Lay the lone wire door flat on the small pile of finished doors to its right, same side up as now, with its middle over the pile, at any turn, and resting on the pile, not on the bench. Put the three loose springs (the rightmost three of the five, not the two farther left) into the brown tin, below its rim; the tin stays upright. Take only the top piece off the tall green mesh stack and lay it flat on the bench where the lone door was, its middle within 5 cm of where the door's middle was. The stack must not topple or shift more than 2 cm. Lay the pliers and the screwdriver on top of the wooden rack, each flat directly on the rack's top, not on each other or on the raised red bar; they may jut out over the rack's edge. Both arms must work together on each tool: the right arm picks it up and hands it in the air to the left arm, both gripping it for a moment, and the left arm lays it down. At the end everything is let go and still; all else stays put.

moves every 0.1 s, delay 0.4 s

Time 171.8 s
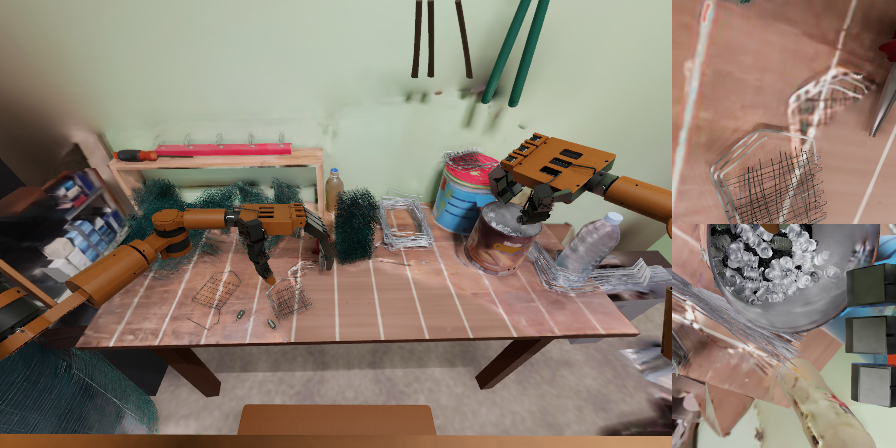C543 R618610375535594497462511408061e640622267 L467641351485587452550548572115e374603293 E500543

L503501506497499500500
L501504502
L499503494
L499501490
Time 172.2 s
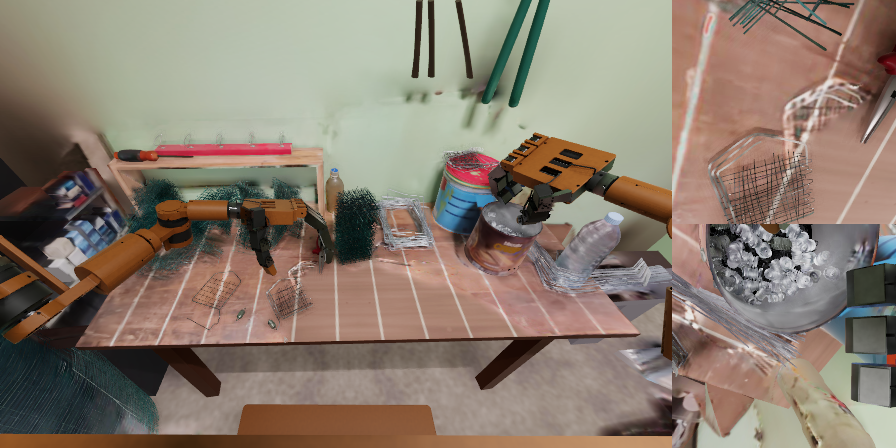C543 R618610375535594497462511408061e640622267 L467639355486581443548556568115e379599297 E500543

L499500490
L499500495
L500501495
L500500493
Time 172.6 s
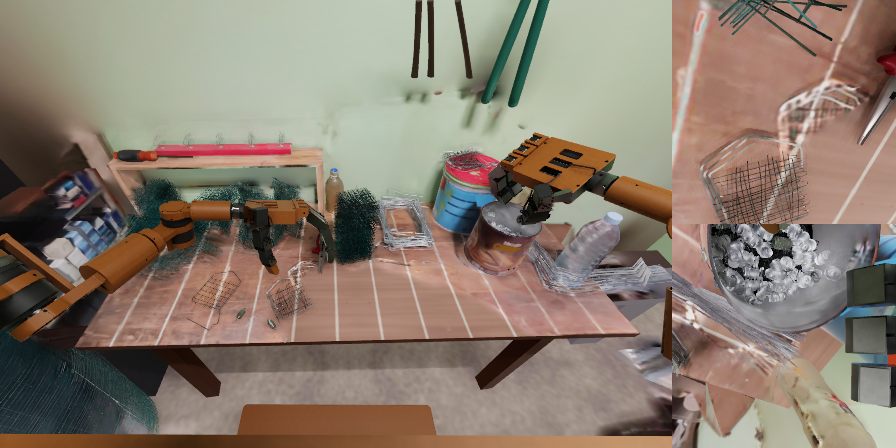C543 R618610375535594497462511408061e640622267 L468639355487581442548556568115e380599297 E500543

L500500492
L499500493
L499500494
L500500495
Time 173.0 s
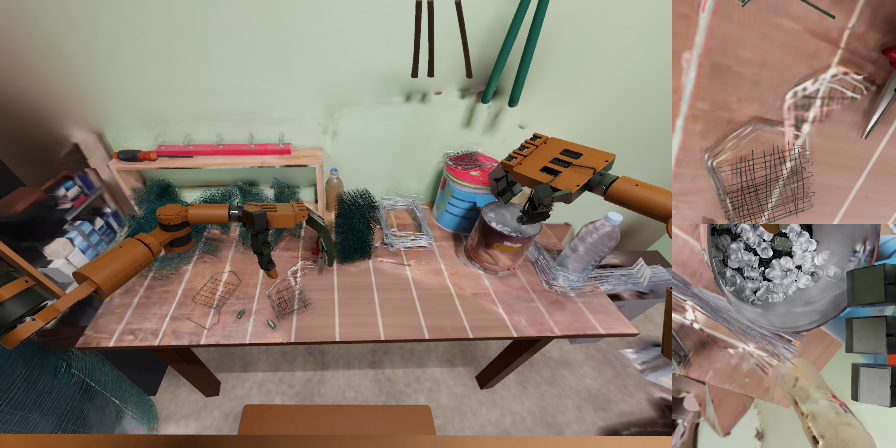C543 R618610375535594497462511408061e640622267 L468639352487581442548556568115e377601295 E500543

L500500497
L500500497
L500500496
L500501496
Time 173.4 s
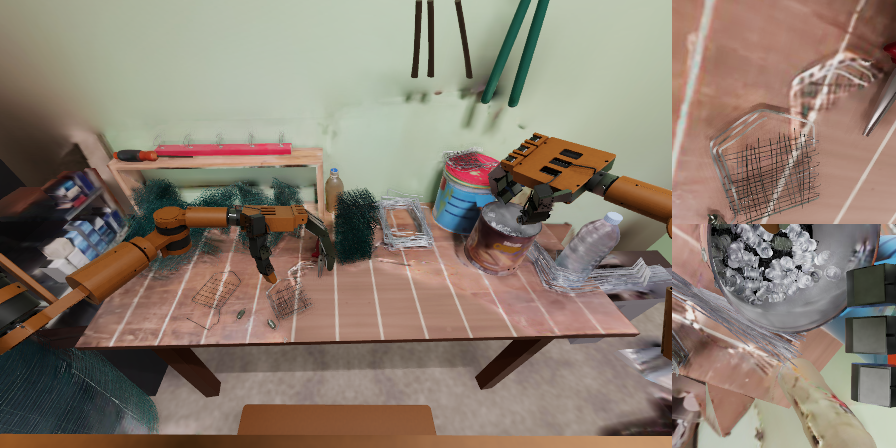C543 R618610375535594497462511408061e640622267 L468639349487581442548556568115e374602293 E500543

L500500496
L500500497
L500501497
L500500497
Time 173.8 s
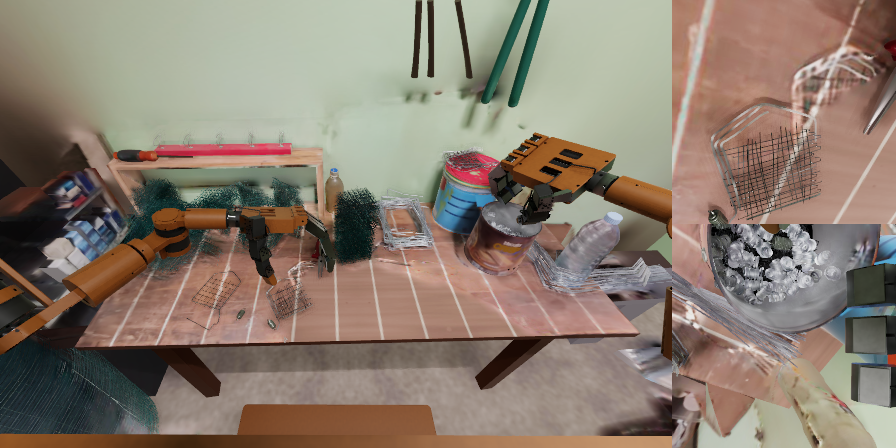C543 R618610375535594497462511408061e640622267 L468639348487581442548556568115e372602293 E500543

L500500497
L500500498
L500500498
L500500497
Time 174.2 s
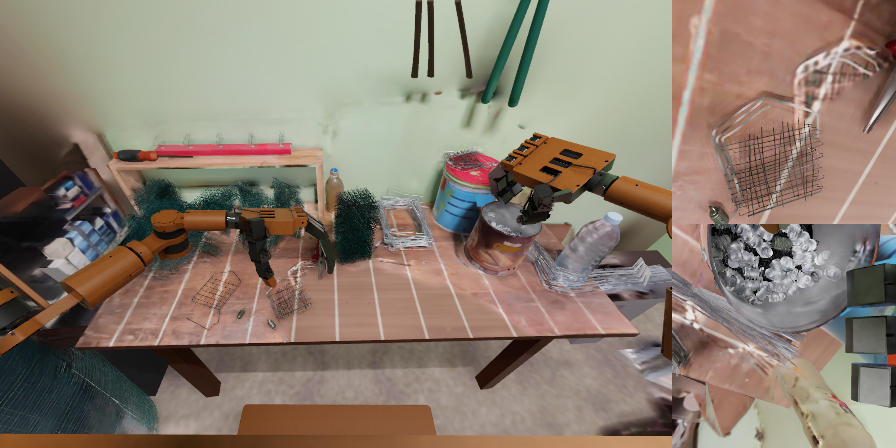C543 R618610375535594497462511408061e640622267 L468639346487581442548556568115e371603292 E500543

L500500497
L500501498
L500501498
L500500498
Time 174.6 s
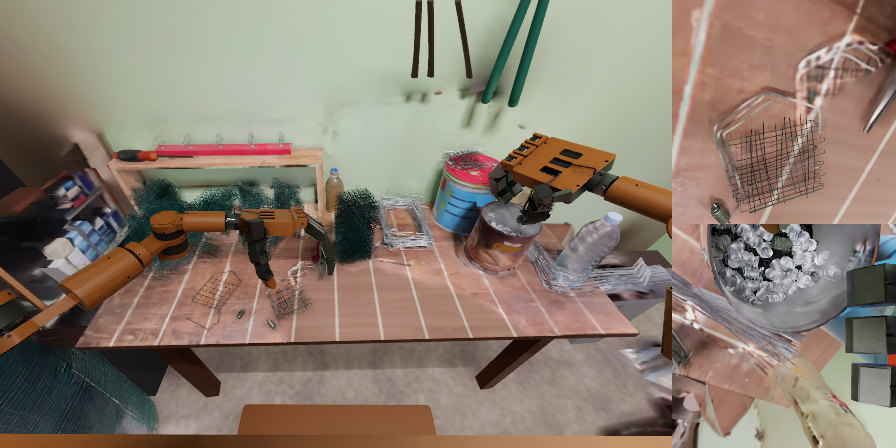C543 R618610375535594497462511408061e640622267 L468639345487581442548556568115e371603291 E500543

L500500498
L500500498
hold
hold
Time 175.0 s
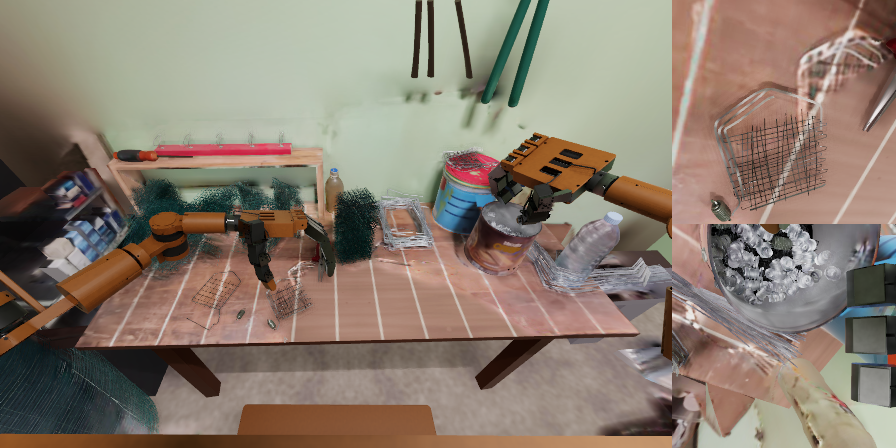C543 R618610375535594497462511408061e640622267 L469639344487581442548556568115e370603290 E500543

hold
hold
L501500494
L502500488
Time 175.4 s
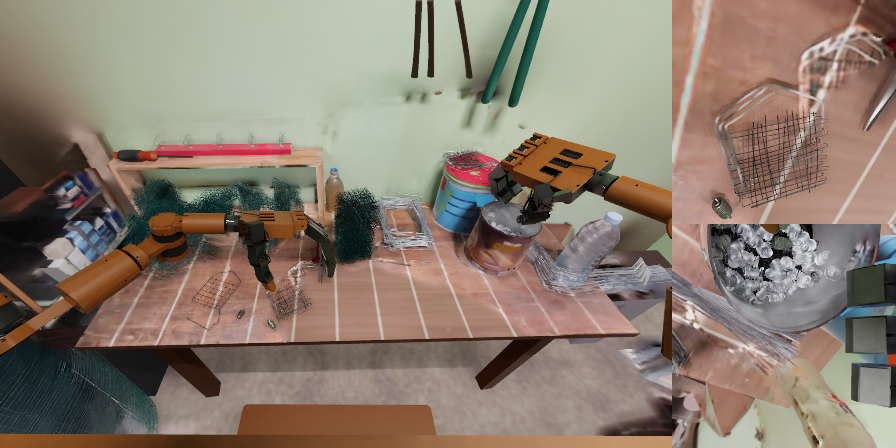C543 R618610375535594497462511408061e640622267 L469639344487581442548556568115e369604290 E500543

L502500486
L503500487
L502500486
L501500486500501500500
L501501487
L502500488500501500500
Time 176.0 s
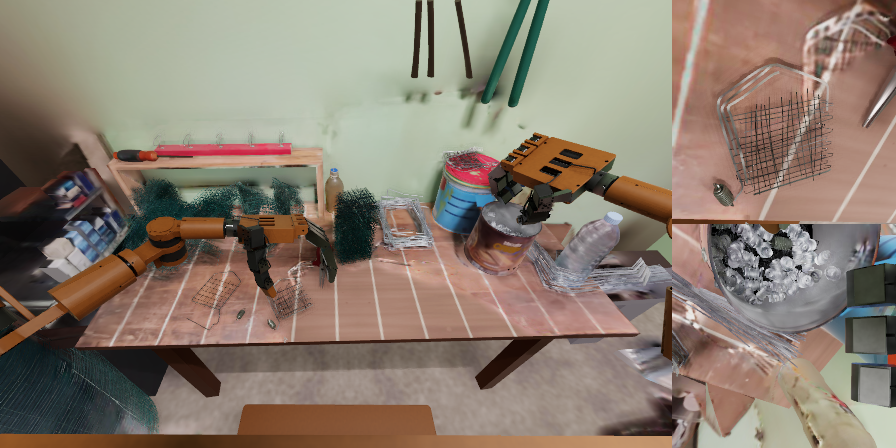C543 R618610375535594497462511408061e640622267 L470639339487581442548556568115e366604288 E500543

L501500488500502500500
L500500488500503500500
L501500489
L501500490500502500500
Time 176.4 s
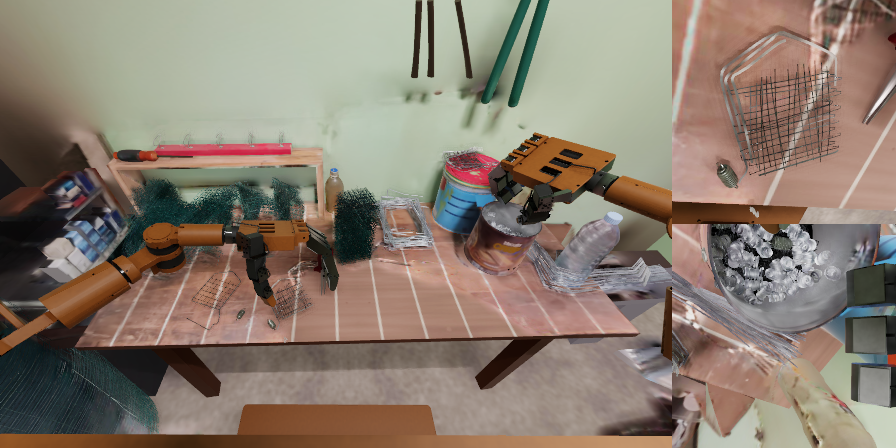C543 R618610375535594497462511408061e640622267 L470639333486581443548556567115e363605285 E500543

L500500493
L500500494500502500500
L500500493
L500500493499502500500
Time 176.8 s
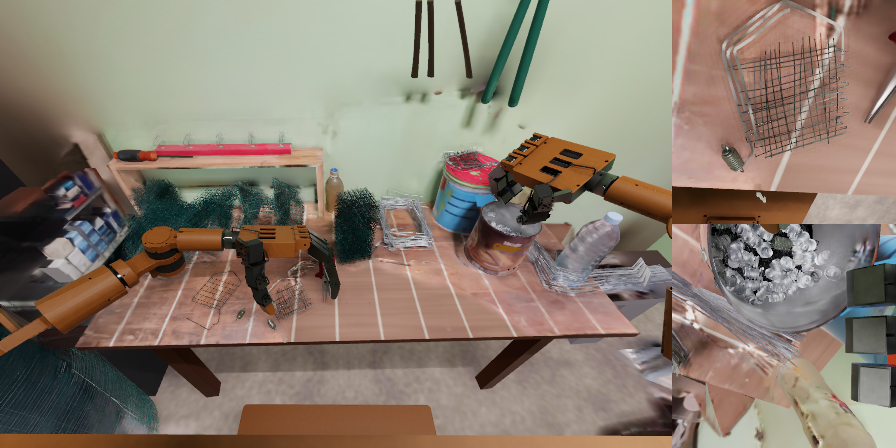C543 R618610375535594497462511408061e640622267 L471639328484581443551556566115e362606284 E500543

L500500494499502500500
L500500494500502500500
L500500494
L500500495500502500500
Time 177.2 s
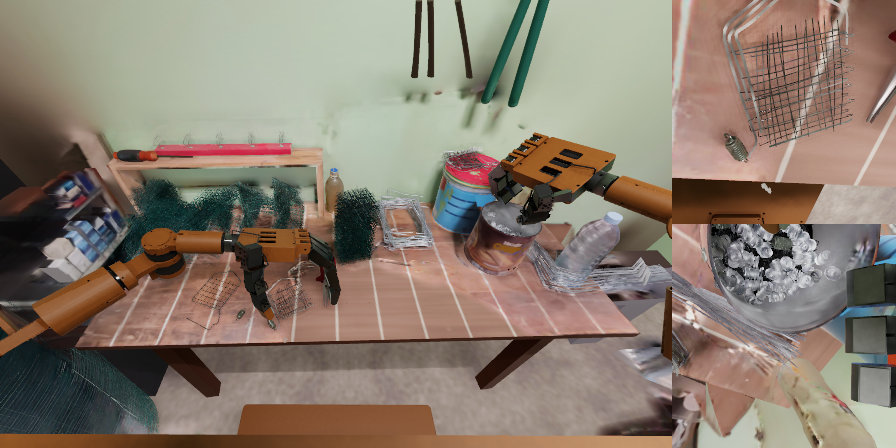C543 R618610375535594497462511408061e640622267 L471639325483581443552556564115e362606283 E500543

L500500497
L501499498
L501500497500501500500
L500500497
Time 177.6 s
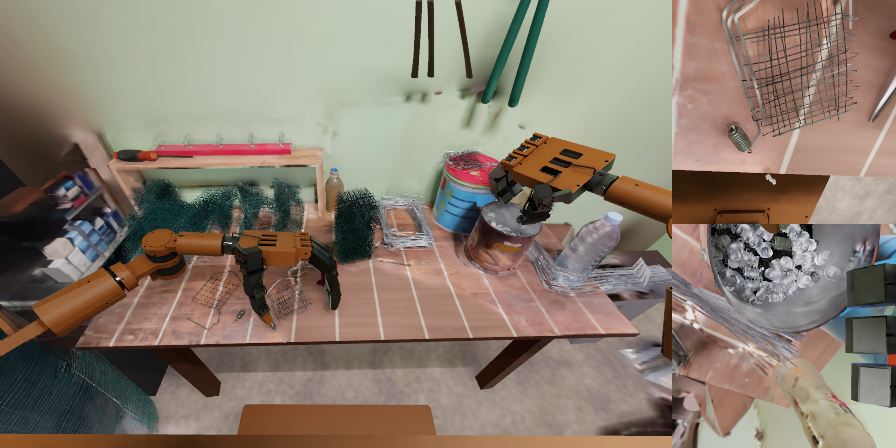C543 R618610375535594497462511408061e640622267 L471639323481581444554556563115e361606283 E500543

L501500497500501500500
L501500497
L500500497500502500500
L500500497
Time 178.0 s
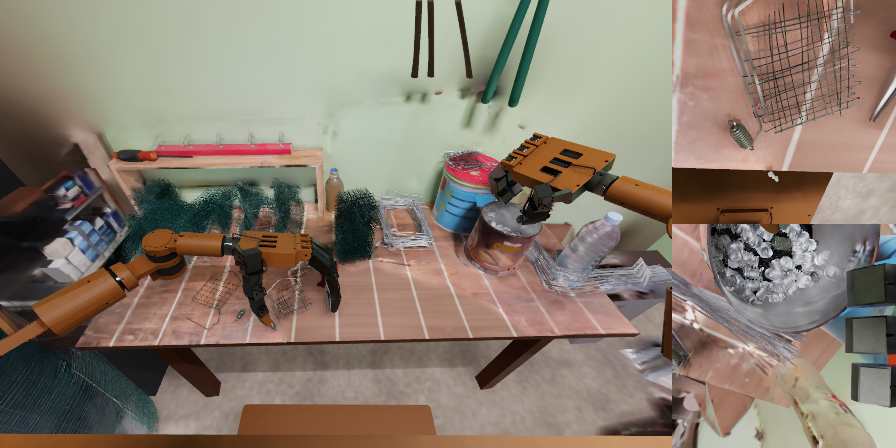C543 R618610375535594497462511408061e640622267 L471639322481581444555556562115e361606283 E500543

L501500497
L501500498
L500500498500501501500
L500500498
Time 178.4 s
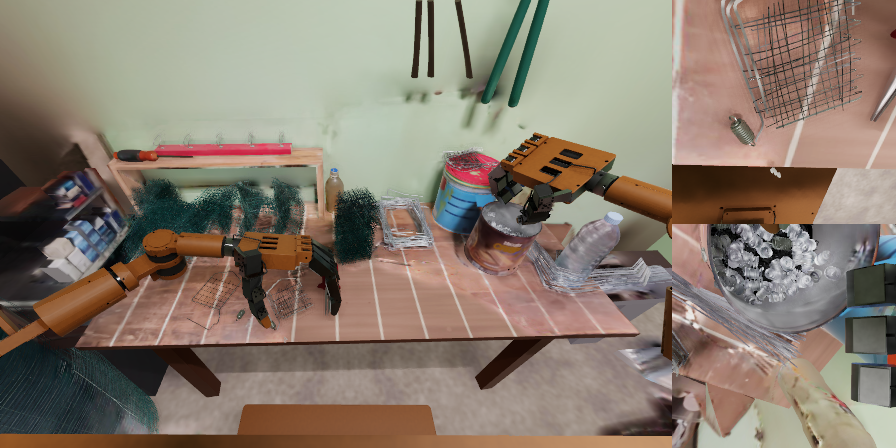C543 R618610375535594497462511408061e640622267 L471640321479581444556556561115e362606283 E500543

L500500497
L500500497500501500500
L501500498
L501500498
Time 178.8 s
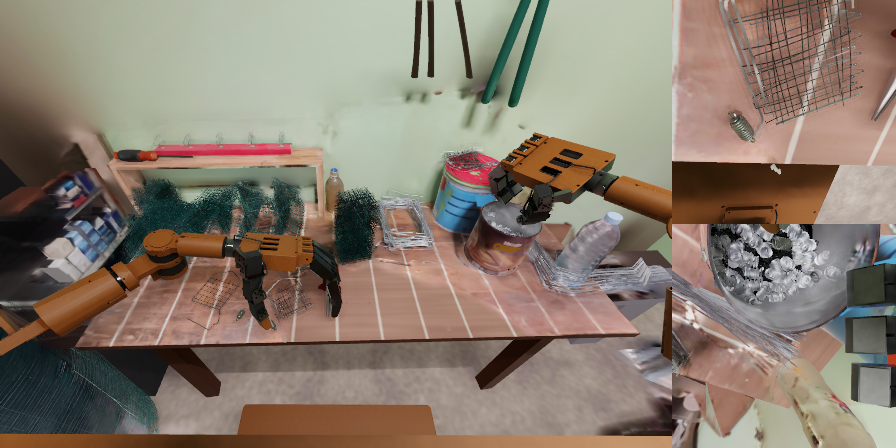C543 R618610375535594497462511408061e640622267 L471639320478580445556557560115e362605284 E500543

hold
hold
hold
hold
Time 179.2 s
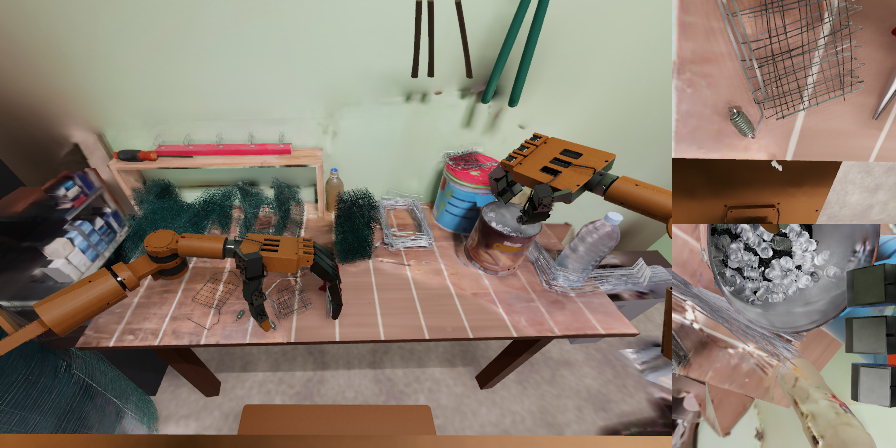C543 R618610375535594497462511408061e640622267 L471640319478580445557557560115e362605284 E500543

L500494500499500500500
L500488500497500500500
L500487501
L500489506497498500500
L501491511495497500500
L501492513496497500500
L501492512496497500500
L502492510496497500500
